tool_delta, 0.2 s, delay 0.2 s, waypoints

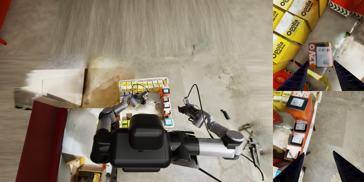R 401 1202 234, -18 82 55, 95 0 31, 69. L 55 1368 343, 40 87 30, 61 -1 -79, 63. Camera 1450, -1 95 30, 100 1 0

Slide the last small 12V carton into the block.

R500500500500500500501 L496499505500499499472
